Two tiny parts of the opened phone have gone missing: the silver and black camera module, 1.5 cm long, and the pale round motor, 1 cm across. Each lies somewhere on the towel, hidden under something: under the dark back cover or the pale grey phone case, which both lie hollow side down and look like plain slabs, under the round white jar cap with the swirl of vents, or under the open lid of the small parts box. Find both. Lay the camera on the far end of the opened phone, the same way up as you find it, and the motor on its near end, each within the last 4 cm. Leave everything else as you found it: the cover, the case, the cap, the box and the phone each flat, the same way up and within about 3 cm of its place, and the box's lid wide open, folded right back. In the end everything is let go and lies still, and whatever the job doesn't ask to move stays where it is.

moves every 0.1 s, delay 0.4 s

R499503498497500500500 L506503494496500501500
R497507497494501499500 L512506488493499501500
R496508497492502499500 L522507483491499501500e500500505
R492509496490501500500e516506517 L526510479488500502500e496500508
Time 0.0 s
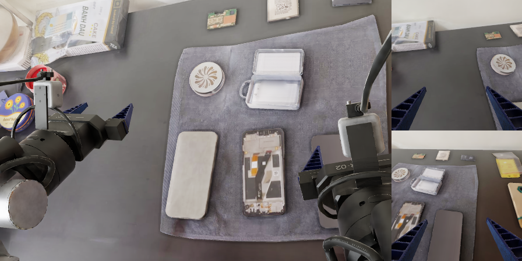C561 R503650300489560580599504510104e512605180 L394650332514558580598500482103e380614211

R494506498493500500500e526502515 L520506485491501502500
R494506498493499498500 L520505485491500501500
R493511495490501498500 L523509480488499501500e499501514
R493508497492501500500e513504519 L522506484491500501500e491499515
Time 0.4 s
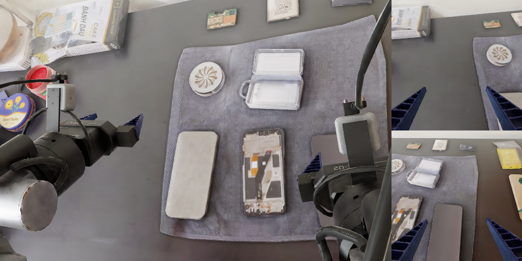C561 R502654298492568573600504507104e510607184 L400654325511568573599500485103e382615212

R493509496492501500500e519503521 L519507484491501503500
R494512494489500498500 L524510479488500502500
R493509496491500499500 L522508483490500501500e500499518
R493509497491501499495 L518508484489500502500e496498524
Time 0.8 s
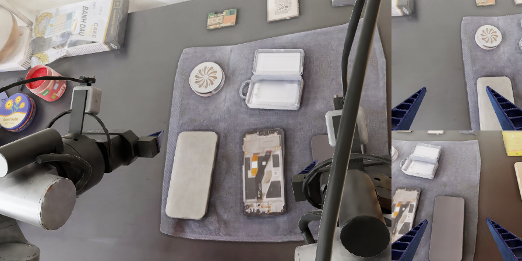C561 R500657296494577564600503506104e515609191 L408658318510579561599499485103e383615217

R492513494488501499495e508503529 L518510482486500503500
R492511496490501499500e513501527 L522509482490500501500
R497507498493500498500 L518507485496500501500e497498509
R496506497495500499500 L514507487497500501500e489498509
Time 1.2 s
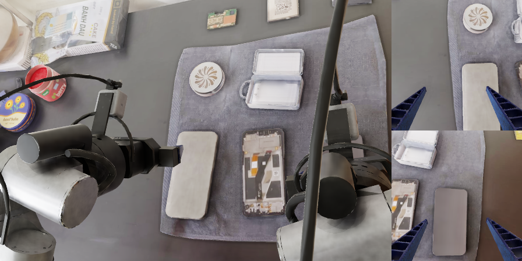C561 R499661294497585553600502504103e519611199 L417661310507587548599499486103e384615223

R496505498496500500500 L510506491
R497504498497500500500e510498510 L508504492
R498502500e513497509 L505503494e490497509
R499502499498499499500 L505503495499500500500e487496513
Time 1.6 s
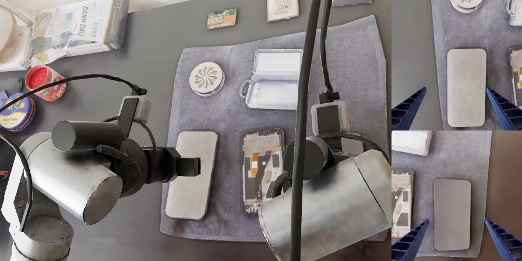C561 R497665292499591541600500502099e521612208 L424665304505593538599499487103e385615229

R497502499 L503501498
R497502499498500500500 L505502496499500500500
R497502498 L504503495498500500500e494497510
R497502499498500500500e508497508 L505503495e492496512
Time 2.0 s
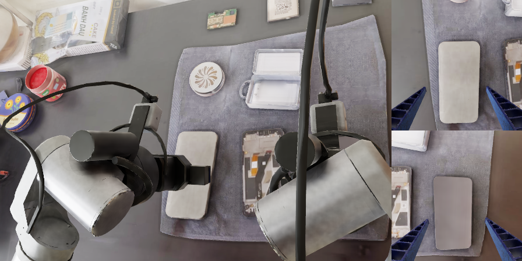C561 R497667291500592538600500501099e523611211 L427666301505593536599500487103e383614231

R497502498e509497509 L502502497
L502501498
hold
hold
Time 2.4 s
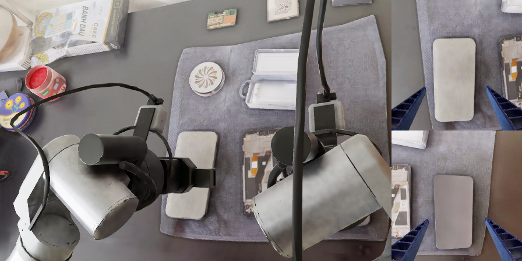C561 R496667291500593536600500501099e523611213 L429667299505594535599499487103e380613234

hold
hold
hold
hold
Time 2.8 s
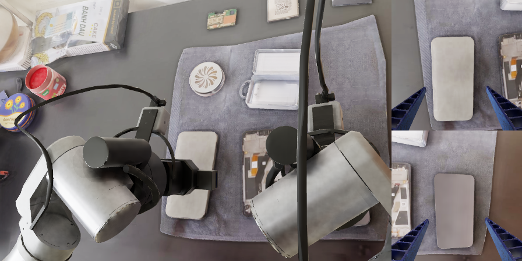C561 R496668291500594535600499501099e525611214 L430667298505594534599499486103e380613235

R500503502 L499503500
R499505503 L498505501
R499504502 L499505501
R498504502 L498505501e491496509
R498505503 L498506502e490495511
R499504503e504498506 L498504503
R499504503e505498506 L500504501
R500505503 L499505502
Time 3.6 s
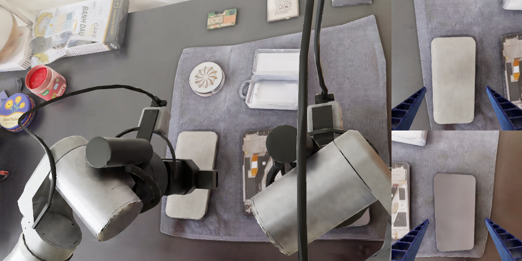C561 R496669291500594535600499501099e525611215 L430669299505594534599499487103e379612235

R499505502 L499505501e495497506
R499505502 L499505500e494496507
R499505502 L499505501
R499504501 L500505500
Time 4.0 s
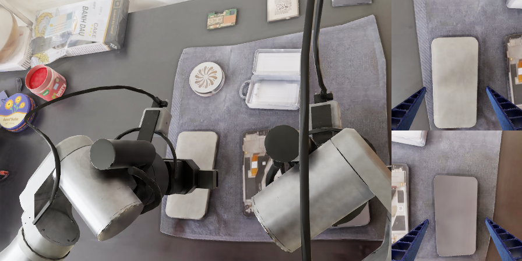C561 R495671292500594535600500501099e526610216 L429671300505594535599500487103e377611238

R499504501 L500504500
R499504501 L500504500
R500504500 L500504500
R500503500 L500504500
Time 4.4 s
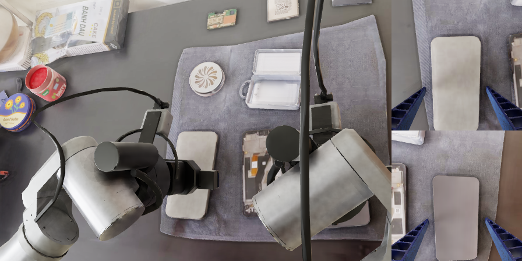C561 R495673293500594535600499501099e526610217 L429673300505594534599500487103e375610239

R499504499 L500504499
R499505499 L500505499e497498504
R499505499 L500505499e497498505
R500500500 L500500500
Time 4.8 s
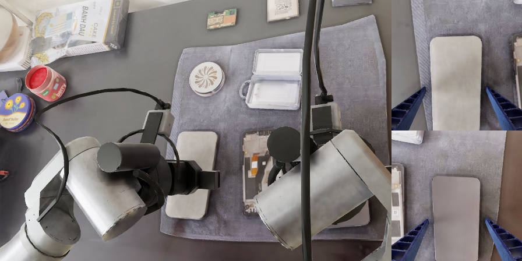C561 R495674293500594535600500501099e526610217 L429674300505594535599500487103e375610239

R500500500 L500500500500500500500
L500500500
hold
hold
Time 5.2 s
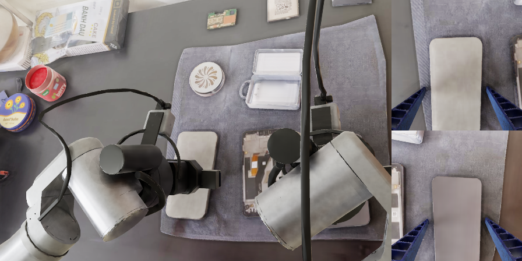C561 R495675294500594535600500501099e526610217 L429675301505593535599500487103e374610240

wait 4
R501500500500500500470 L500500500500500500471
R500500500500500500470 L500500500500500500471
R501500500500500500483 L500500499500500500483
R502500500500500500492 L500500499500500500492
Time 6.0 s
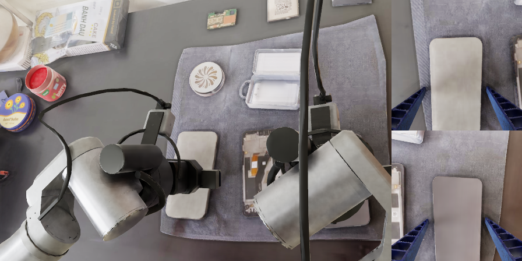C561 R494675294500594535600500501099e525610217 L429675301505593535599500487103e374610240

R502500500500500500492 L500500499500500500492
R502500500500501500492 L500500500500500500492
R502488501 L499490500
R503475503 L499480500
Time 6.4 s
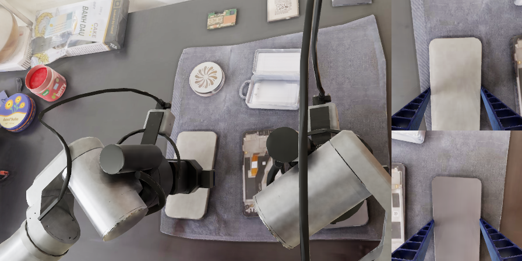C561 R494675294499594535600500502077e525610217 L429675301505593535599500487083e374610240

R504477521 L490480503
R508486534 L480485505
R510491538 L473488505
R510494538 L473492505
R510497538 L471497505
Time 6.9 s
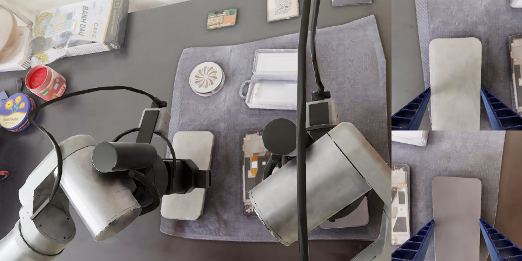C561 R494670294500594534600500502077e526610219 L428670300505594535599500487083e373609240

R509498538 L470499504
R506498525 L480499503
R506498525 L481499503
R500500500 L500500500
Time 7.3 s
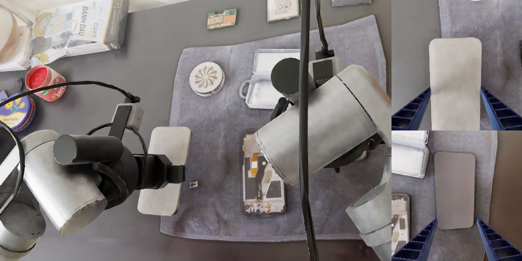C561 R498668309500594534600500502070e525608231 L417667302505594535599500487083e365607239

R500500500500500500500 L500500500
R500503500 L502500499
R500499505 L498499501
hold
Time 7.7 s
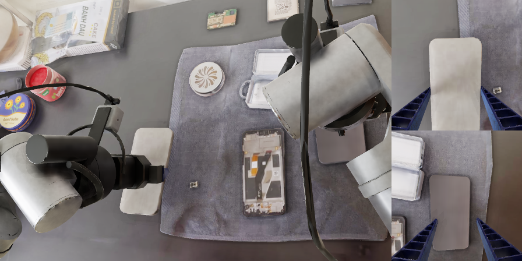C561 R500667318500594535600500501069e524606239 L409667302505593535599500487083e359604237

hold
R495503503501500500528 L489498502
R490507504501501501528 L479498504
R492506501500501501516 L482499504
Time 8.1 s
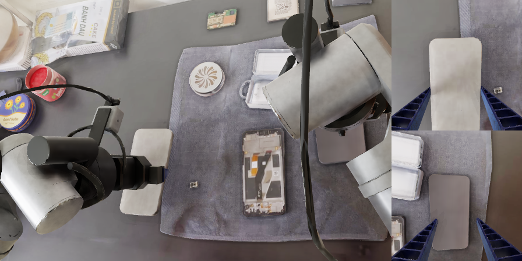C561 R500668318500594533600499501069e524606239 L409667302505593535599500487083e358604236

R496505501 L489504502
R497505502 L489509501
R496506501 L486510502
R497505501 L489508501
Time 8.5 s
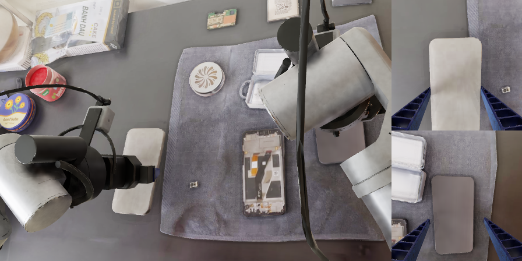C561 R498670319499594534600500501095e522606239 L404667303505593535599500487083e355603235

R498502501e505497502 L493505501
R499502501e507497502 L497506501
R501503501 L499506501
R500504500 L499507500
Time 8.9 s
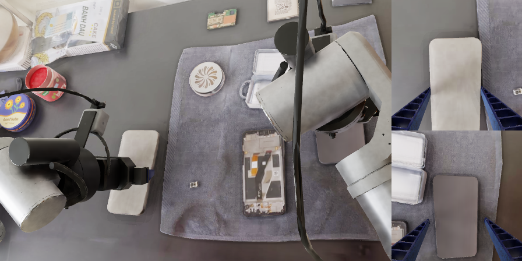C561 R497672319499594534600500500096e521607240 L400670303505593536599500486083e353602233

R500504500 L500507499
R500504500 L500507500
R500504500 L500507500
R499503499 L500505500
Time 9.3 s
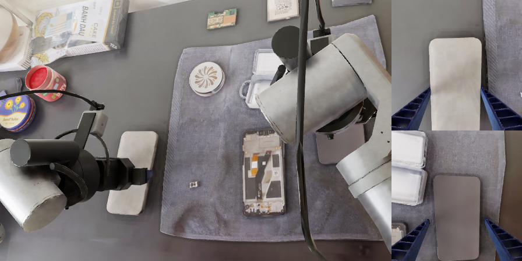C561 R496673319499594534600501500096e522606240 L398672304505593536599500487083e353602233

L501503499
L501501500
hold
hold
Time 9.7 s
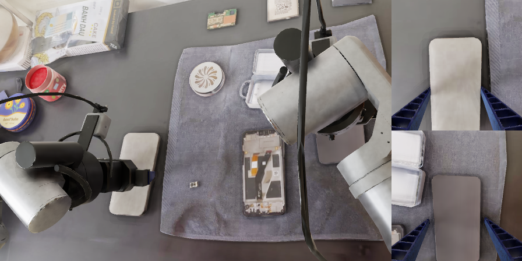C561 R496675320499594534600501500096e522606240 L398674304505593536599500487083e353602232

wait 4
R500500500501501500472 L500500500500501500516
R500500500501501500472 L500499500500501500516
R500500500500500500485 L500498500500500500510
R500500500500500500493 L499498500
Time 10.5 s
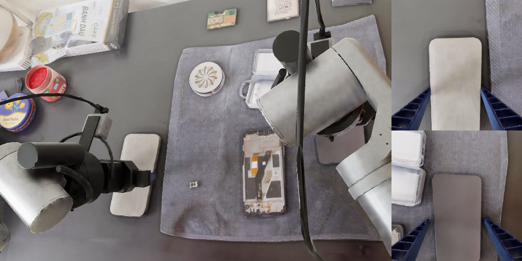C561 R496675319500594534600500501096e522606240 L398675303505593535599500487083e354602232

R500500500500500500493 L500487500
R500500500500500500493 L500476500
R500494500 L514476499500500500474
R500488501e507496505 L526482494500500500474
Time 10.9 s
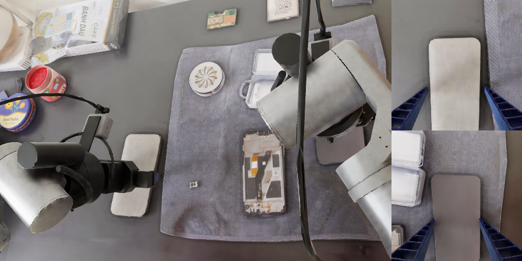C561 R496675319500594535600500500077e522606239 L399675303505593535599500486097e354602232

R501487502e507495505 L527488493500501499486
R505488506 L527495492500501500462
R506489508 L531499490500501500463
R509488511 L535500488500501499477
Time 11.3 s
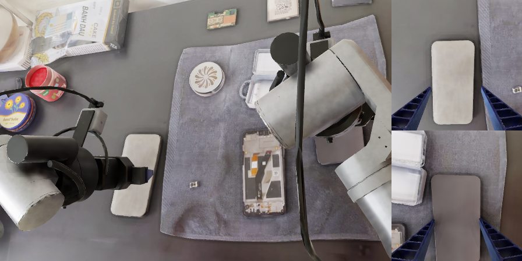C561 R496674319500594535600501500077e522606240 L402667302504594534599500487080e354602234

R509491512 L528503491500500500491
R509493511 L524506493499501500495
R508494510 L517506494
R508495509 L513505495
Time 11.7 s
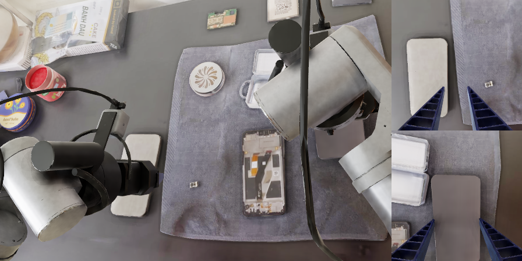C561 R497670320500594535600500500077e524605242 L414666299505594534599499486038e361606237

R507495507 L511504496
R505496506 L506502497
R505497506 L504502498
R505498506 L505503498
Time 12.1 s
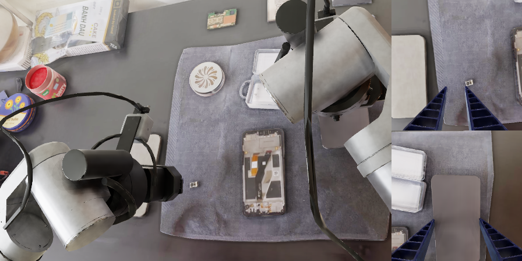C561 R499668324500594535600500500077e525603244 L424668296506594534599499486032e368608238

R505497506 L506503498
R505497506 L505503498e500498506
R506498506 L505503499e500498506
R506498506 L504503499
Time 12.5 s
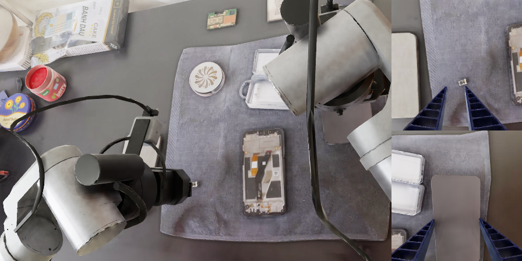C561 R500667325500594535600500500077e525602245 L427669295506594534599499486032e370609238

R504497505 L502502499
R503497504
R502498503
R502498503
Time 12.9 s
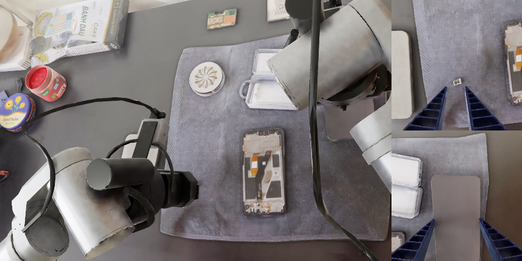C561 R501667327500594535600500500077e525602246 L429670294506594534599499486032e371609239

R502497503
R502497503
R502497503
R502497502
R502498502
R502499501
R502499501
R502499501
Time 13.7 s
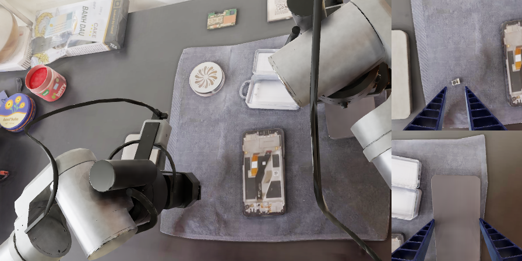C561 R502667327500594535600500500077e525601247 L429670294506594534599499486032e372609239

R502499501
R502499501
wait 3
L500503501
L500506501
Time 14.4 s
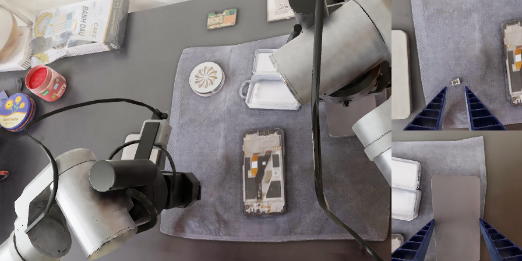C561 R502667328500594535600500500077e525601247 L429670294506594534599499486032e372609239

L500506501
L500506500
L501506500
L501506499
L500504499
L500503499
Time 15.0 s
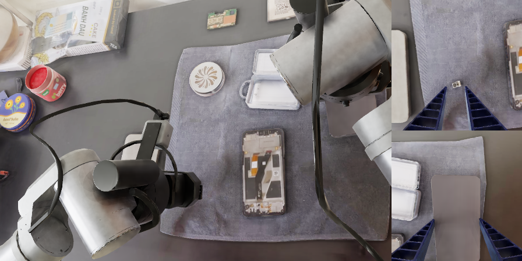C561 R502667328500594535600500500077e526601247 L429672295505594534599499486032e372609239

L500503500
L500503499
L501503499
L501503499
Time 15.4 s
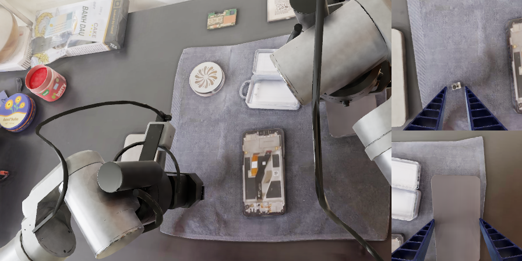C561 R502667328500594535600500500077e526601247 L429674295505594534599499486032e372610239

L500500500
L500500500
L500499500
L499499499
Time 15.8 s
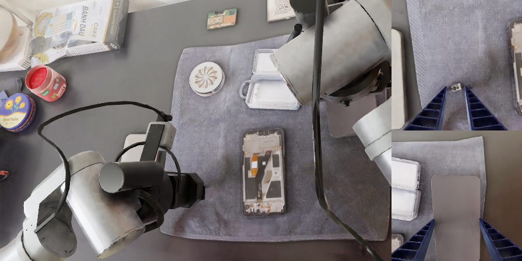C561 R502667328500594535600500500077e526601247 L429675295505594534599499486032e372610239

hold
hold
R497500488 L500499500500500500475
R494500476 L500499500500500500475
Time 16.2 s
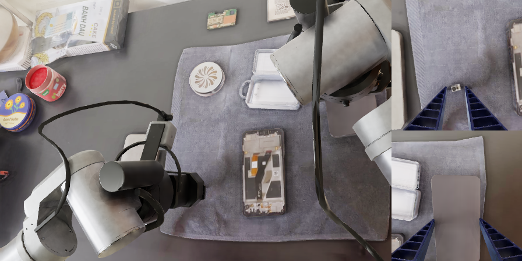C561 R502667328500594535600500500077e526602246 L429675295506594534599499486032e372610239

R492502467499499500490 L500499500500500500487
R490502464 L500499500500500500493
R490502462 L500499500501500500493
R490502462500498500490 L500499500501500500493
R490502462
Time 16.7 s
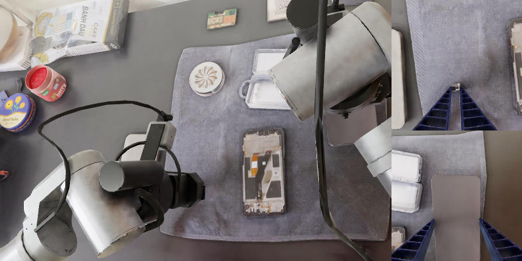C561 R501666322500594535600501499077e527603242 L429675295505594534599499486015e372610239

R490502464
R492502476
R494506481
R495509482
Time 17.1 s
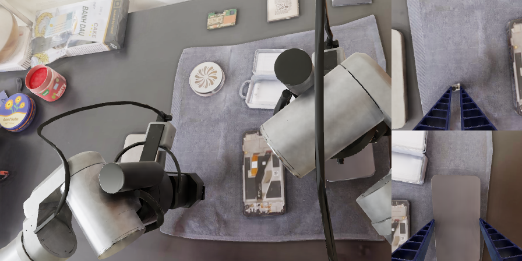C561 R498666308499594535600501501077e529606232 L429674295505594534599500486015e372610239

R494511482e504500489
R495508486499499500490e505499493
R497505490
R497506495
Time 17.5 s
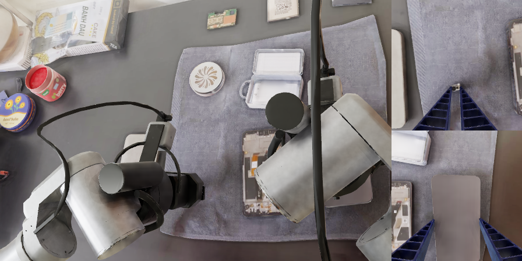C561 R496667299499593536600500501077e530608224 L429674295505594535599500486015e372610239

R498508497
R498509496
R498509496
R497509496 Le497498505
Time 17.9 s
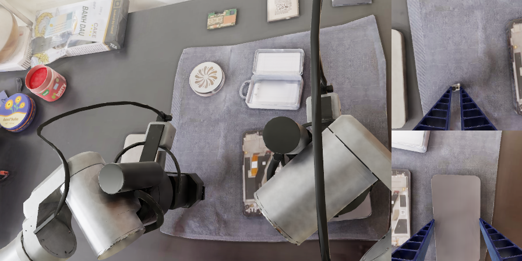C561 R495670295499594535600500501077e531608221 L429674295505594535599500486015e372610239

R497509496 Le497498505
R497507496
R497504496
R497503497
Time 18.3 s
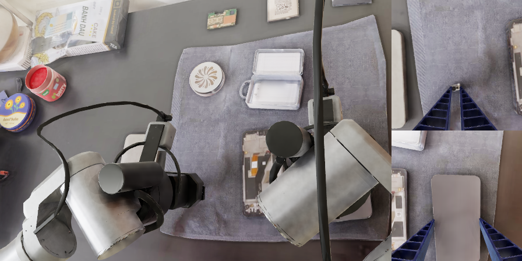C561 R495672295499594535600500501077e531608220 L429675295505594534599500486015e372610239

R497502497
R497502497
R497502497
R497501497
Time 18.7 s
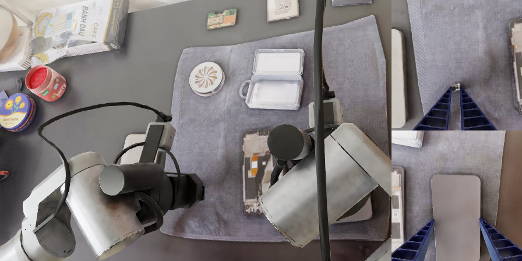C561 R495674295499594535600500501077e531608220 L429674295505594535599500486015e371609240

R497501497
R497502497
R497502497
R497502497
R497502497
R497502497
R498501498
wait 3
R500500499500500500518 L501490500
R500500499500500500518 L501480500
